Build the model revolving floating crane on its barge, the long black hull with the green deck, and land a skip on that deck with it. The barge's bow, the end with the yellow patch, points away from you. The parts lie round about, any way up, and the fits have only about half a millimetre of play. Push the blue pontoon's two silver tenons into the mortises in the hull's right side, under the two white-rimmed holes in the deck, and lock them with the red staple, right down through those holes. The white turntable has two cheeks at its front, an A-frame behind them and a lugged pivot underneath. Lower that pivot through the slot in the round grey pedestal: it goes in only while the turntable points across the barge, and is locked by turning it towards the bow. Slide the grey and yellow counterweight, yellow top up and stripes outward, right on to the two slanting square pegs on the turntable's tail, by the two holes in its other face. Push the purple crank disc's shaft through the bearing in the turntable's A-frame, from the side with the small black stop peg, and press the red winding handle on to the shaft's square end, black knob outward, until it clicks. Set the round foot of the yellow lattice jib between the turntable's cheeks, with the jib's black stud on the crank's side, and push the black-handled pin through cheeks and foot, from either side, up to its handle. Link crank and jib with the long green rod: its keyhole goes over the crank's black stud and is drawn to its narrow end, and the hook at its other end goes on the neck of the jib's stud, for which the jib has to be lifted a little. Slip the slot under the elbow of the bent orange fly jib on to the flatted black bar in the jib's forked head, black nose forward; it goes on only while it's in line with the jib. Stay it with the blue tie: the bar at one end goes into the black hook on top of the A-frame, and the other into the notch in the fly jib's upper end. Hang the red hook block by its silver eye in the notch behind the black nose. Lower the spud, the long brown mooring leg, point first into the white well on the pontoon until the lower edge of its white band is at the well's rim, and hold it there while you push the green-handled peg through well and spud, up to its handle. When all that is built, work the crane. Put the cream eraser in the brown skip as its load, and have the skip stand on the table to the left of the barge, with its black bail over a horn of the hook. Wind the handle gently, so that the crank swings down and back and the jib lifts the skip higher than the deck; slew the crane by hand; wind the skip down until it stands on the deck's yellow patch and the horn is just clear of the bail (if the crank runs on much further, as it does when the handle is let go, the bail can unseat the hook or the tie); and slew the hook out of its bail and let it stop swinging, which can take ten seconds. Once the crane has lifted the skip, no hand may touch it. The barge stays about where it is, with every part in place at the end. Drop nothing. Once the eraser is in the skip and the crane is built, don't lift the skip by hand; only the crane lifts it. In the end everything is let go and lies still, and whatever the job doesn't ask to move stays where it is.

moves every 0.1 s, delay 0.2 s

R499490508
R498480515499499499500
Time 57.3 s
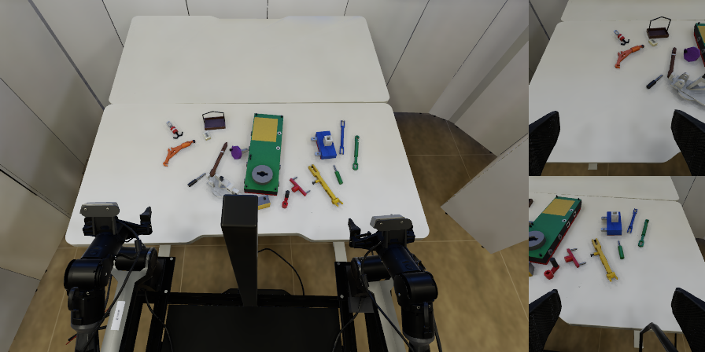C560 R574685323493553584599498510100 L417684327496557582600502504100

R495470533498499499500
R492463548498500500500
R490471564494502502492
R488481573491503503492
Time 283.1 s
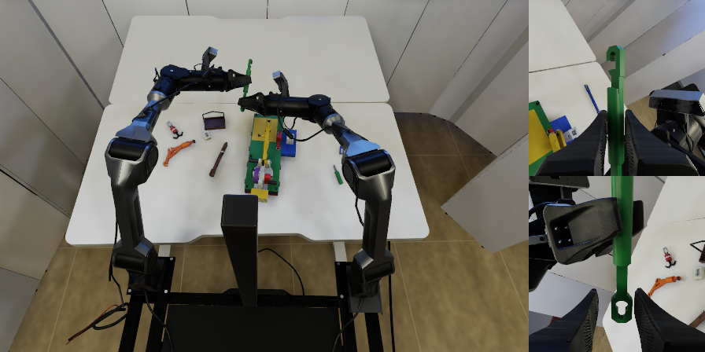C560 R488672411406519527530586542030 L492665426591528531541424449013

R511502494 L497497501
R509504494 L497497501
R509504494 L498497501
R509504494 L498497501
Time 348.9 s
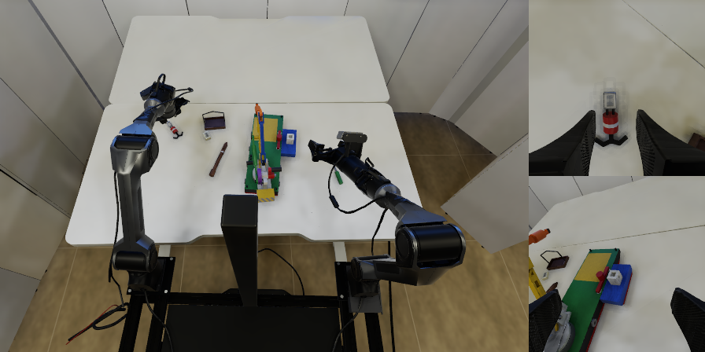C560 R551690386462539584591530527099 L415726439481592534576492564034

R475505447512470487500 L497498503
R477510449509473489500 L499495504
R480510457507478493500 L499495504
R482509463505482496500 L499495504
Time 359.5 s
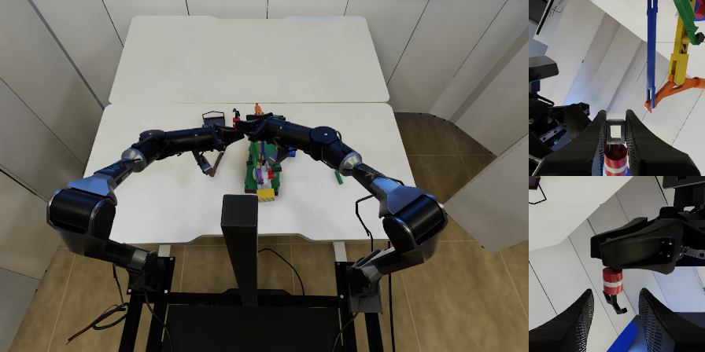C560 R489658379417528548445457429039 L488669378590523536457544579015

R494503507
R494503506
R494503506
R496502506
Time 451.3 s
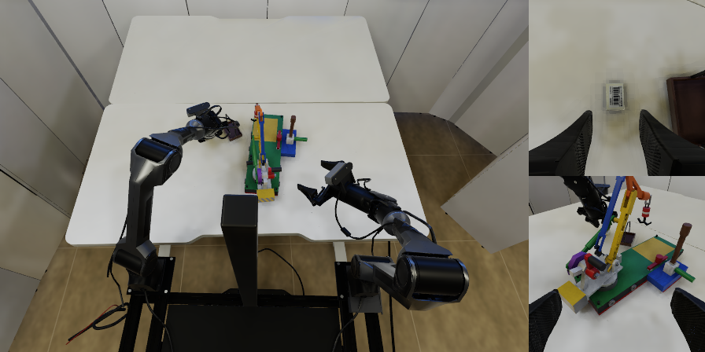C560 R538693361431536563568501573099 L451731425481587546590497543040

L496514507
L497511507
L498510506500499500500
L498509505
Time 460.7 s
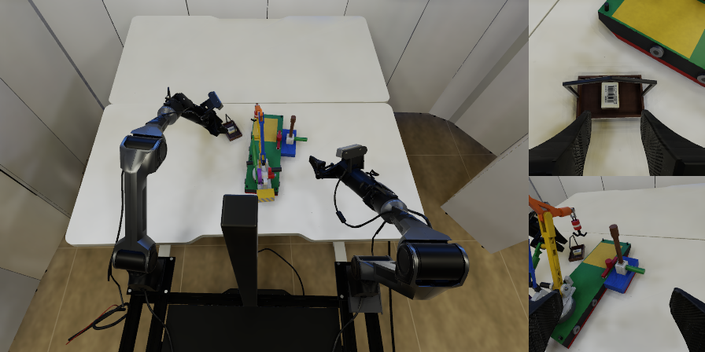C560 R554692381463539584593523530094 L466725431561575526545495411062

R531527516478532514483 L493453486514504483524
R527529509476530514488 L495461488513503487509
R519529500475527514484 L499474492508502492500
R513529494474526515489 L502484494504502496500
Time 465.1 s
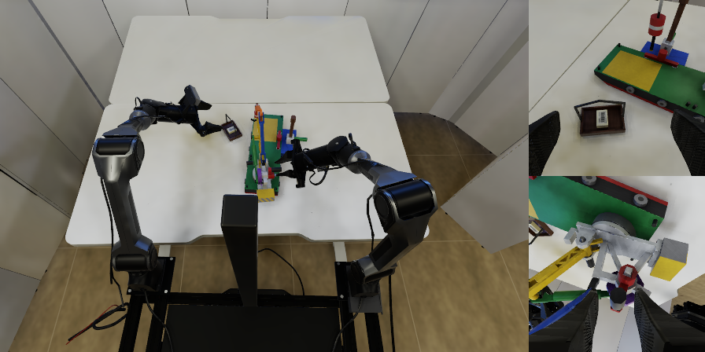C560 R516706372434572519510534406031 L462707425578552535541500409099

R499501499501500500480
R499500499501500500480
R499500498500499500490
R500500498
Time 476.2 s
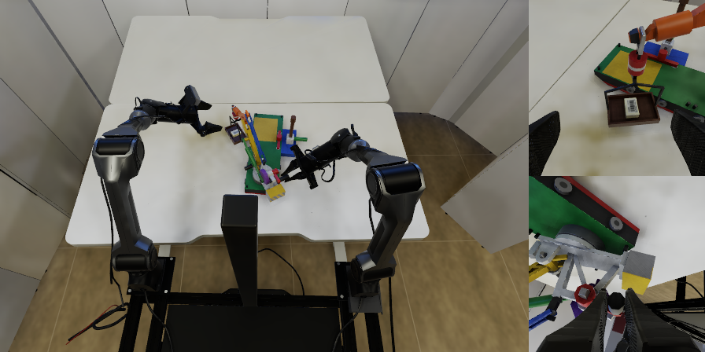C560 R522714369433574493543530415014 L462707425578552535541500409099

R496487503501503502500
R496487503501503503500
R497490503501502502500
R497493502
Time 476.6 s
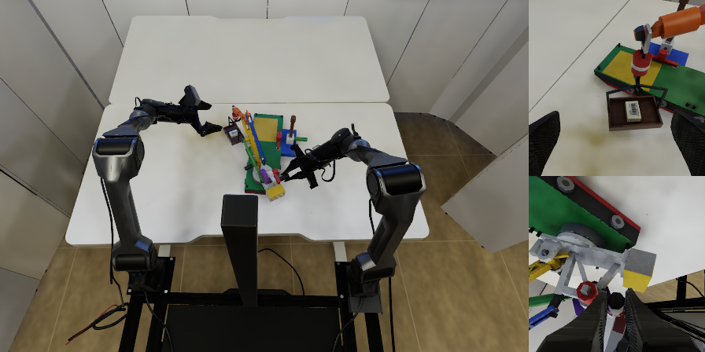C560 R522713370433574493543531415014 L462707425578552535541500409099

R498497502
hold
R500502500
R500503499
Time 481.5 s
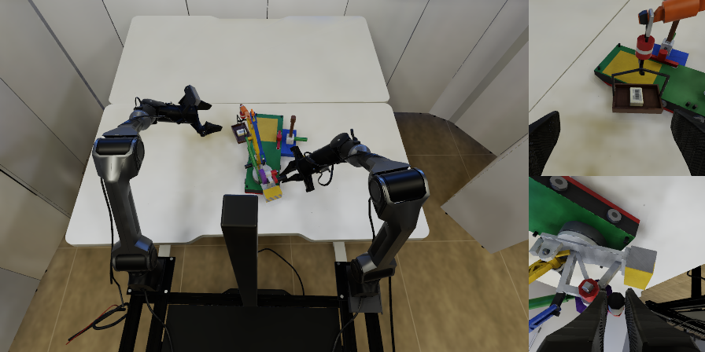C560 R520713367433574501531528409014 L462707425578552535541500409099

R494492499500511501500
R494492499500511501500
R494492499500511502500
R493492499500511502500
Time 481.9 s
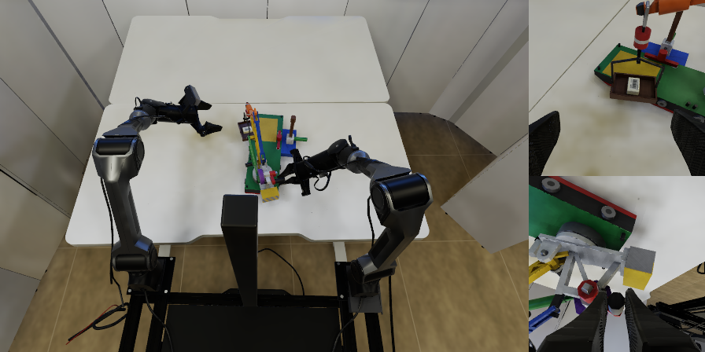C560 R518713366434575507521527406014 L462707425578552535541500409099

R493492499500511502500
R493491499500511502500
R494491499500511502500
R494491500501511502500
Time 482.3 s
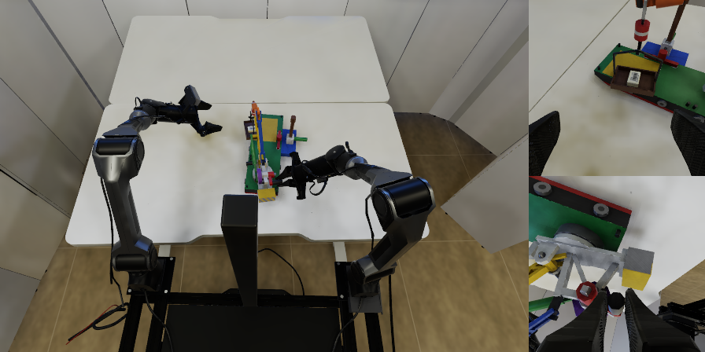C560 R516713364435575512512525404014 L462707425578552535541500409099

R494491500501510502500
R494491501501509502500
R495491501500508502500
R495491501500508502500
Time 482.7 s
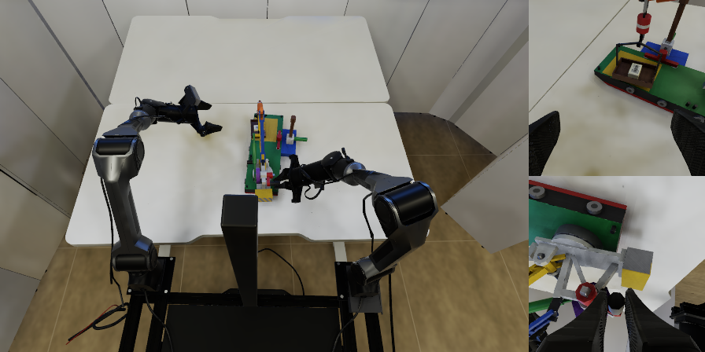C560 R514713363437576518501524403014 L462707425578552535541500409099

R496490501501507502500
R496490501501505502500
R497490502501504502500
R498491502502503502500
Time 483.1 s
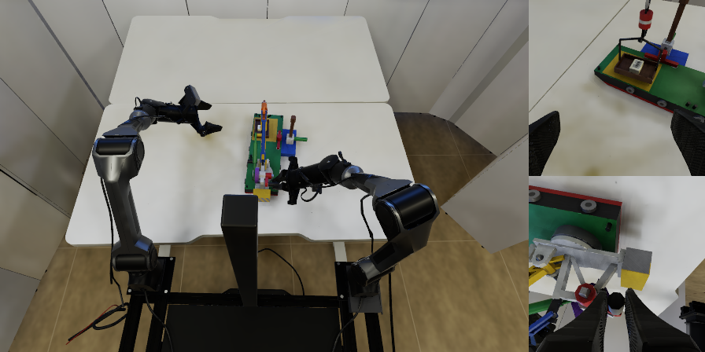C560 R513713362438576521495522403014 L462707425578552535541500409099

R498491502502502502500
R499490503502501502500
R499490503
R499490503
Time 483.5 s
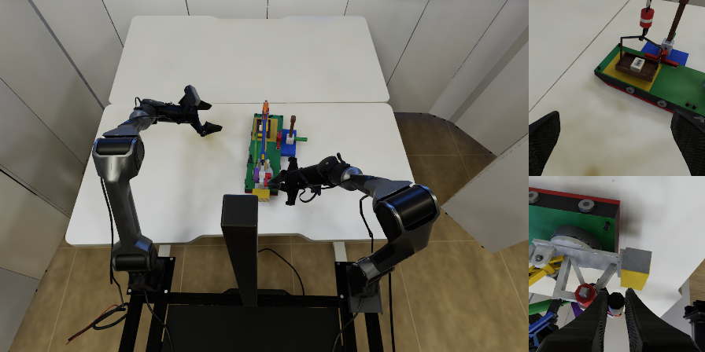C560 R513713362439576522492522403014 L462707425578552535541500409099

R499492503
R500493503
R500495502
R499497502
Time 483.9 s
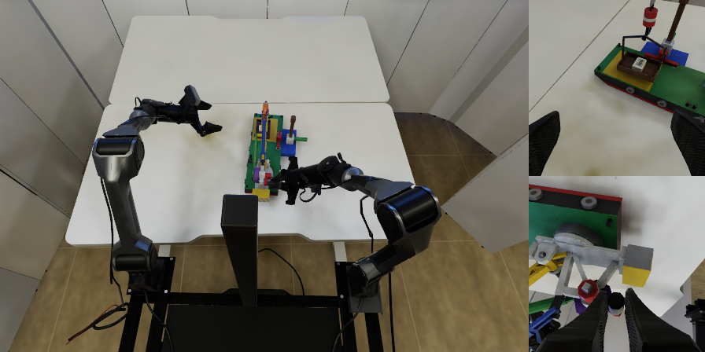C560 R513712362439575523491523403014 L462707425578552535541500409099

R499498501
hold
hold
hold
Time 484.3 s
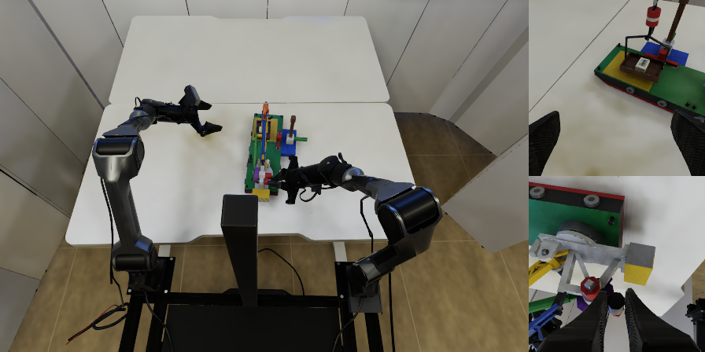C560 R513711362438575524491524403014 L462707425578552535541500409099

hold
hold
hold
hold
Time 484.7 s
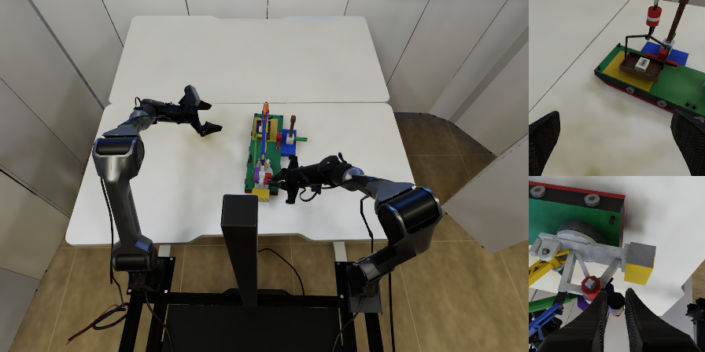C560 R513711363438575524491524403014 L462707425578552535541500409099

hold
hold
hold
hold
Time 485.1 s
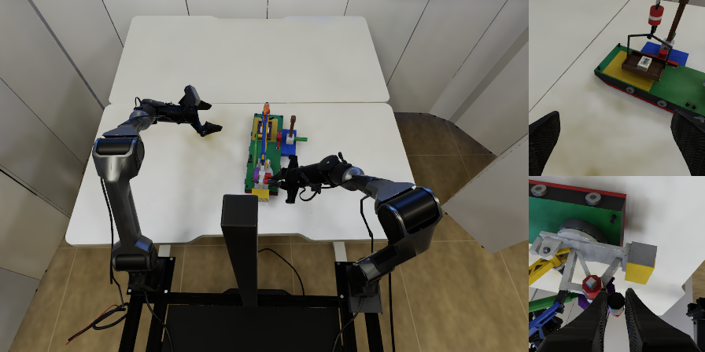C560 R512711363438575524491524403014 L462707425578552535541500409099

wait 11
R500500501500501500500
R500501500
R500501499500502500500
R499503499
R500504499499502500500
R500505497
R500507497498502500500
R500509497498502500500
R500510496
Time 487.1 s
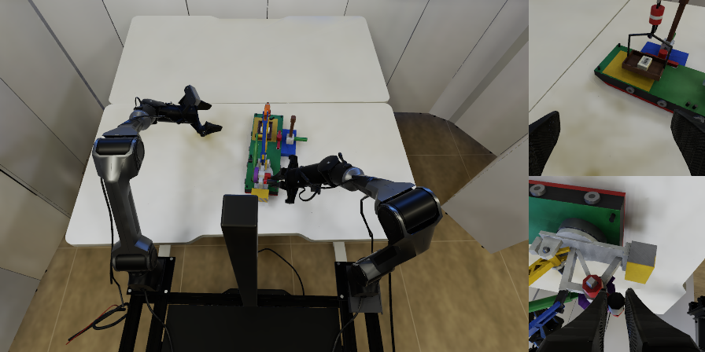C560 R512711363438574524489523403014 L462707425578552535541500409099

R501512497498501499500
R501513498497501498500
R502514498497501498500
R502515498497501498500
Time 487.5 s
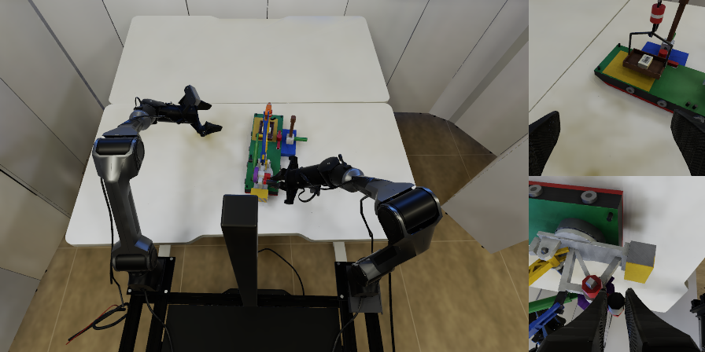C560 R512711362437574525488522403014 L462707425578552535541500409099

R502516498497501498500
R502515499497500498500
R502514500
R501512501
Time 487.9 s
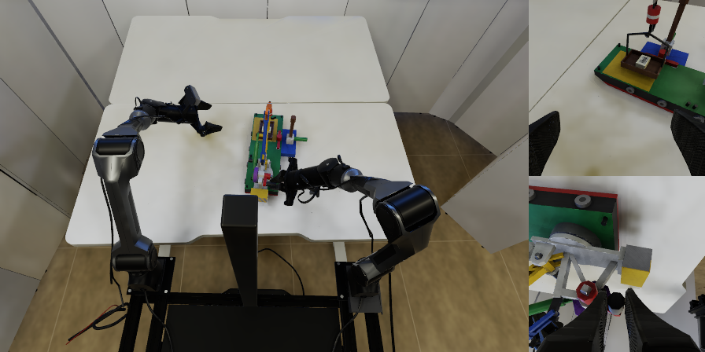C560 R512713362437574523488520403014 L462707425578552535541500409099

R501510502
R502509502499501499500
R501508502
R501506502
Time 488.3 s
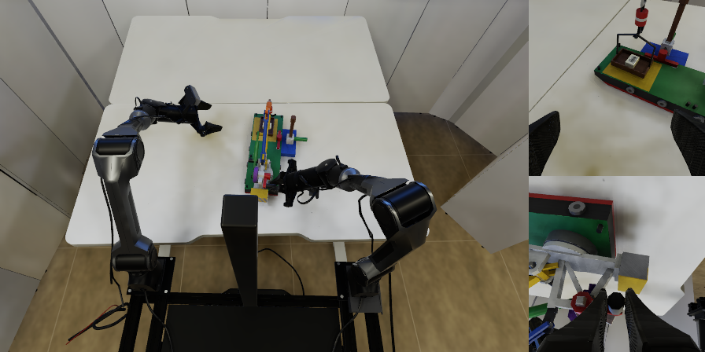C560 R512716361438575521488518402014 L462707425578552535541500409099

R502505502
R502505502
R502505502
R501504501
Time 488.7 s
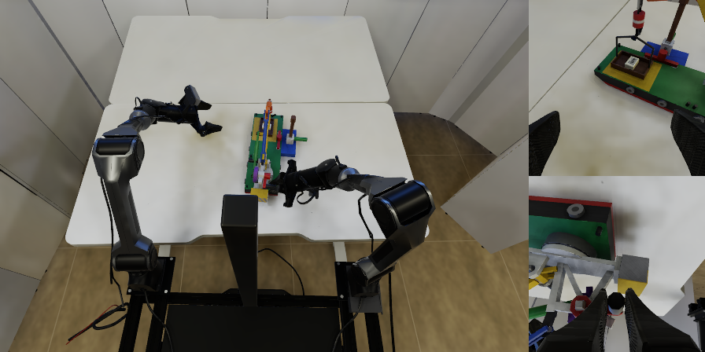C560 R512716361438575521488518402014 L462707425578552535541500409099

R501503501
R501502501
hold
hold
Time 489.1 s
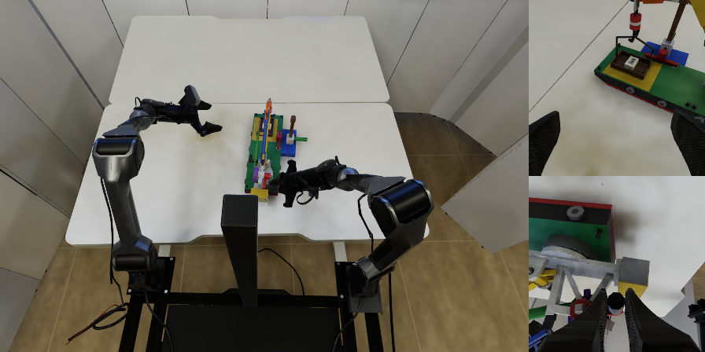C560 R512717362438576521488518402014 L462707425578552535541500409099

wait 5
R501501499
R500502500
R500503500499500500500
R500504500
R499504500499500500500
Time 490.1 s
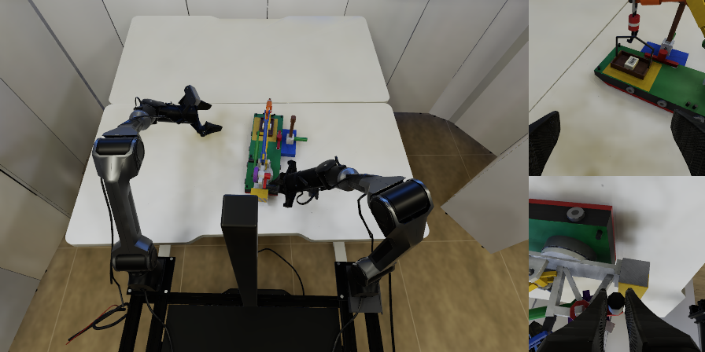C560 R512718362438576521488518402014 L462707425578552535541500409099

R498503500498501500500
R498503500498502500500
R497503500498503501500
R496502500498505501500
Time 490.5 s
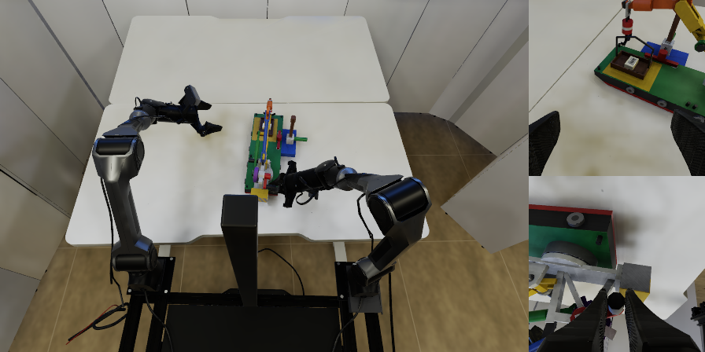C560 R512719362439576521487517402014 L462707425578552535541500409099

R496502500498505501500
R496501500498506501500
R496500499498506501500
R496500499498506501500
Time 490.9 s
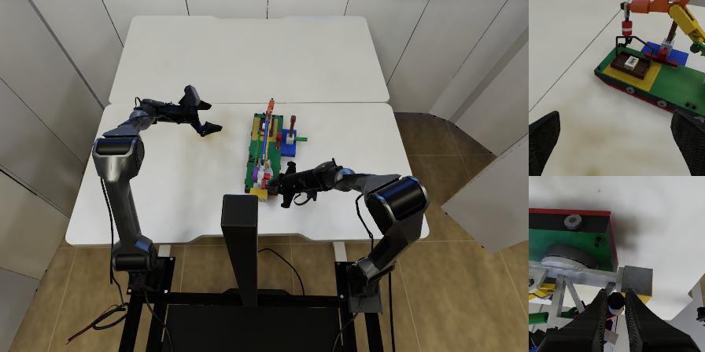C560 R511720362440576523483516403014 L462707425578552535541500409099

R496499498498506501500
R496499498498505501500
R496498498498505501500
R496498498498505501500
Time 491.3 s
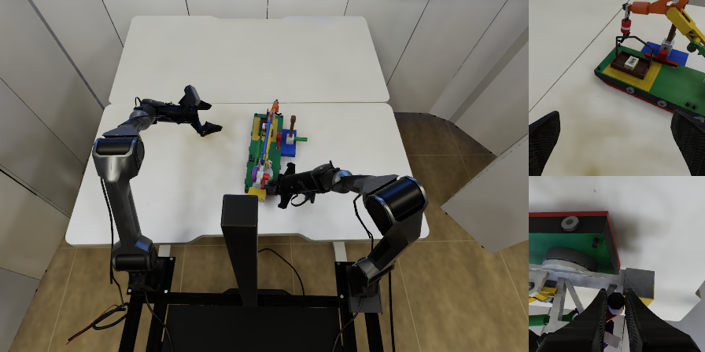C560 R510721363441577526477515404014 L462707425578552535541500409099

R496498497498504501500
R497498497499503501500
R497497497
R498497497499501502500
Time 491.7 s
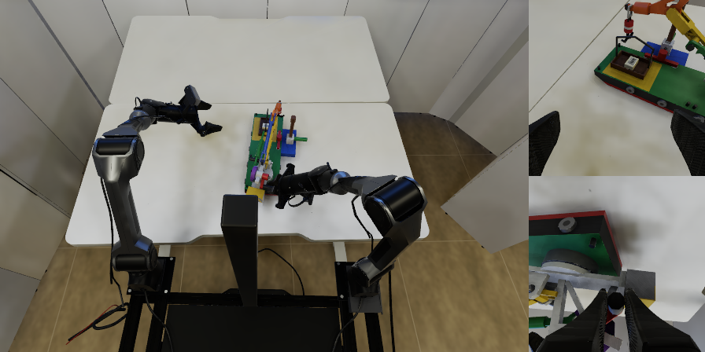C560 R509721363443577528472514405014 L462707425578552535541500409099

R498497497
R498497497
R498497497
R498497497
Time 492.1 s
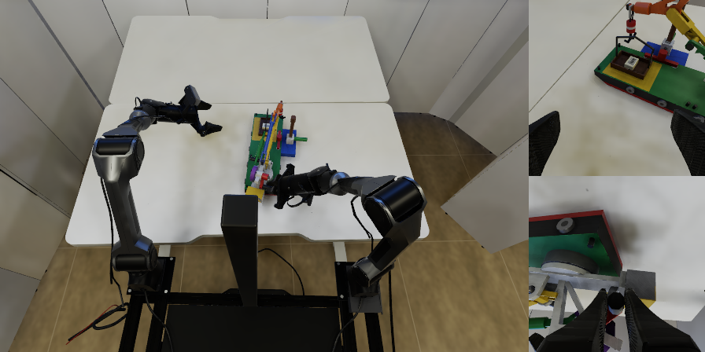C560 R509721363443577528470513405014 L462707425578552535541500409099

R499497497
R499498498
R499498498
R499498498
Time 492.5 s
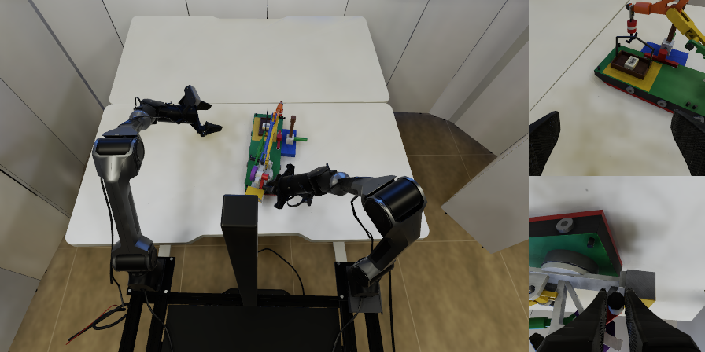C560 R509721363443577529470513406014 L462707425578552535541500409099

R499498498
R499499499
hold
hold
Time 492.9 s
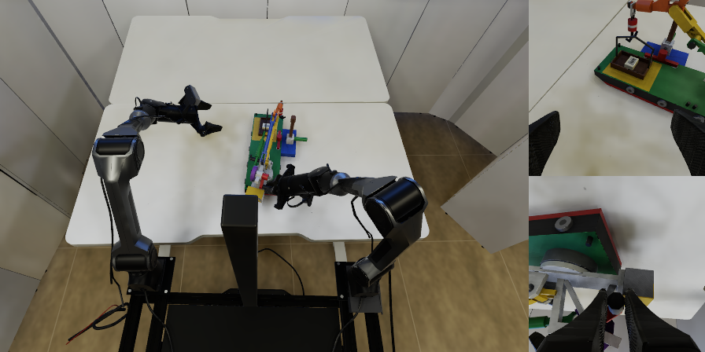C560 R509720362442577528470512405014 L462707425578552535541500409099

hold
hold
hold
hold
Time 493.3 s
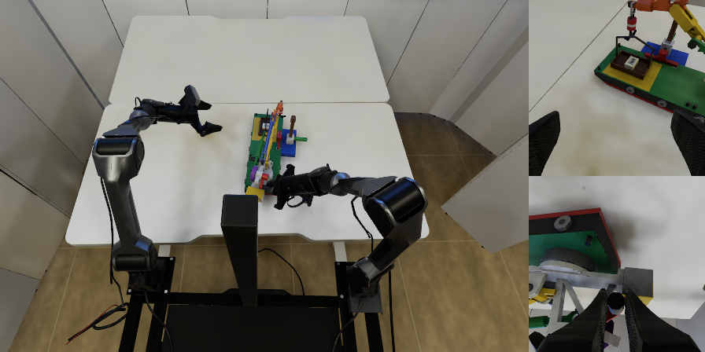C560 R509720362442577528470512405014 L462707425578552535541500409099

hold
hold
hold
hold
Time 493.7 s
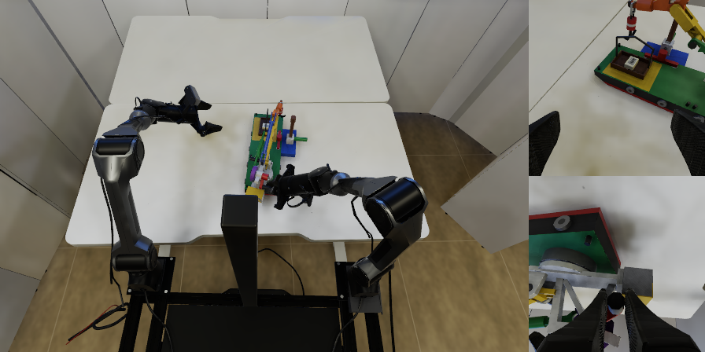C560 R509720362442576528470512405014 L462707425578552535541500409099

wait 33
R500501500
R500502501
R501503503
R501504504499500500500
R501505504
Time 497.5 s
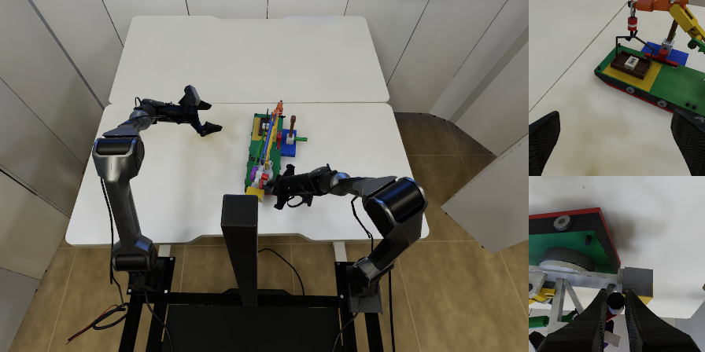C560 R509721362442576528470512405014 L462707425578552535541500409099

R502505505498500500500
R502505506
R502505507498500500500
R502505507498500500500
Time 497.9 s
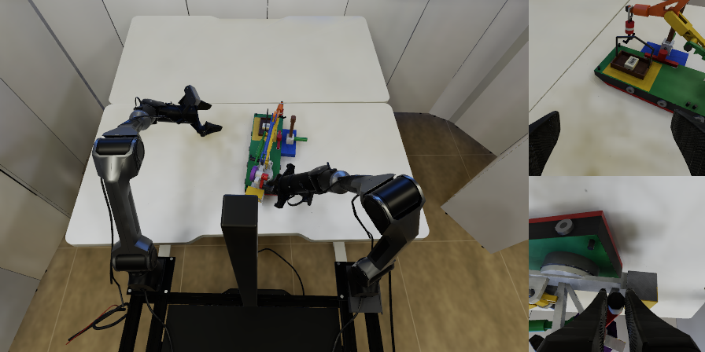C560 R509722363442577527470510405014 L462707425578552535541500409099

R502504507497500500500
R502503507
R502503507498500500500
R503503507498500500500
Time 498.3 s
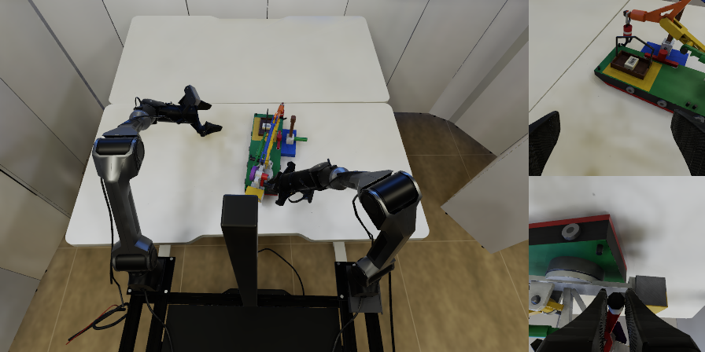C560 R510723366441577525470508405014 L462707425578552535541500409099

R502503506
R502502505
R502502504499501500500
R502502504
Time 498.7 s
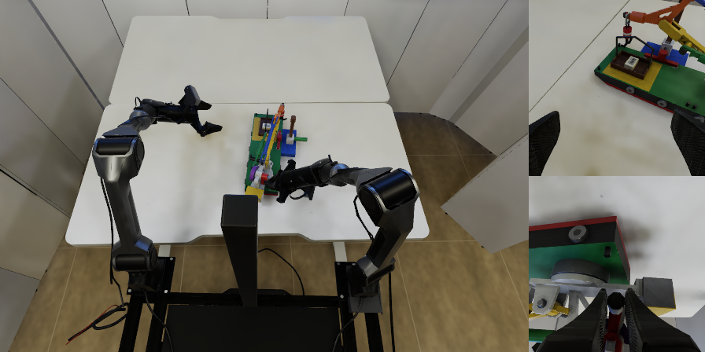C560 R510723368440577523471506404014 L462707425578552535541500409099

R501501503
R501501502
R501502502
R501501502
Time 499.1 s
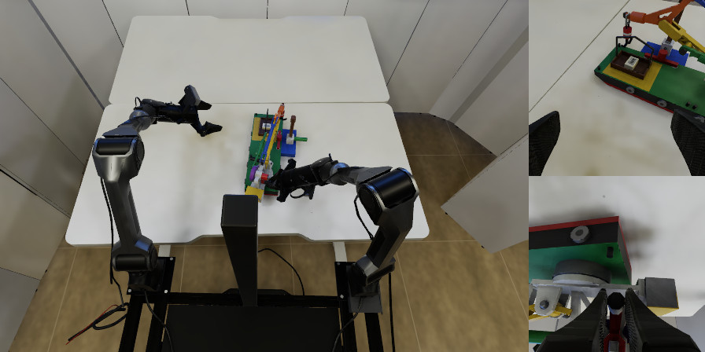C560 R510723368440577523471506404014 L462707425578552535541500409099

R501501502
hold
hold
hold
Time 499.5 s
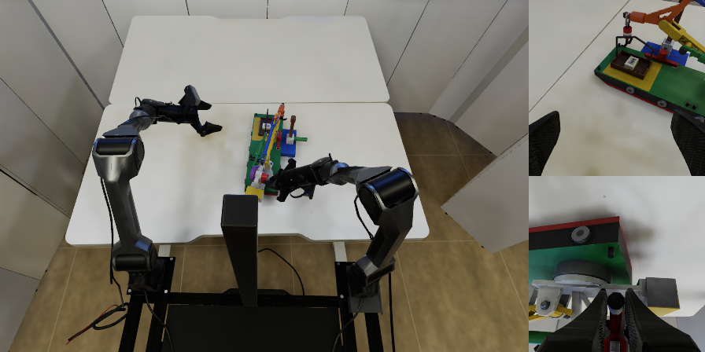C560 R510723368440577523471505405014 L462707425578552535541500409099

hold
R500500500500500500514
R500500500500500500512
R508491496500500500506
R517484492
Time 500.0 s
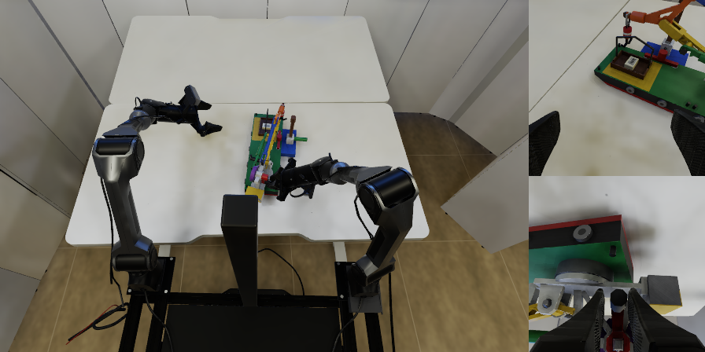C560 R510723369440576523470506405022 L462707425578552535541500409099

R526484488501497495500
R533491485503494491500
R541503484507489484500
R547511485511486479500
